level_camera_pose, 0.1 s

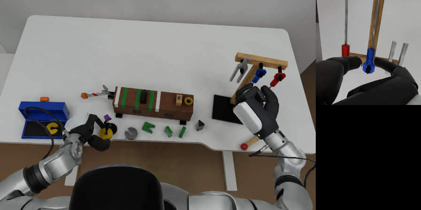R 327 628 386, 31 0 95, -95 12 30, 23, tips -11 93 190, -11 131 193, -17 98 120, -37 101 116, -58 102 120. L -139 817 300, 44 88 15, -36 3 93, 43, tips -6 74 201, -4 132 205, 5 92 125, 26 97 121, 46 100 126. Camera 868, 5 89 45, 100 -5 0
R582657346531500595405512530023t500500500i500500500m500500500r500500500l500500500 L465704325544588515464503593043t500500500i500500500m500500500r500500500l500500500

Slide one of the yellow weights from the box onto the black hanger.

R582657346530500595405512530026 L466703326544588516464501593034t500499500
